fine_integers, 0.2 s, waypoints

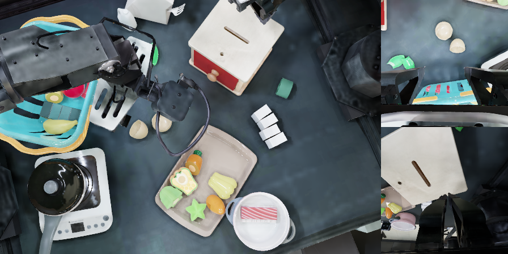R 146 -233 157, -20 -5 -98, 27 -96 -1, 0. L 73 59 156, 0 0 -100, -76 65 0, 60. Camera -104 3 707, 16 -6 -99, -32 -95 0
14604,-23347,15723,30751,4270,-3206,0,7260,5893,15627,-13050,28570,79,5996

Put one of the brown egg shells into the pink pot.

15032,-23688,14095,30667,4208,-3406,0,7196,5238,14088,-12806,28766,-229,6046
